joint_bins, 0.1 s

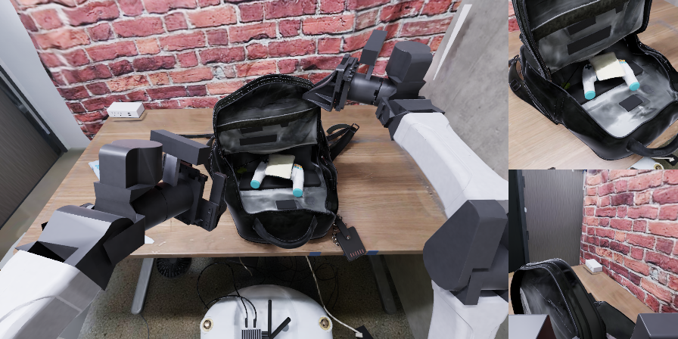R joints -2 123 121 2 -61 -4, 574 -120 334, 52 86 0, 85 -51 7, 22. L joints -17 71 69 -30 12 7, 338 118 235, 73 -43 -53, -51 -86 1, 73. Camera 51 24 632, 69 -1 -73, -3 -100 -2

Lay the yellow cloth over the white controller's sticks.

128 128 128 128 128 128 64 130 127 128 127 131 130 255
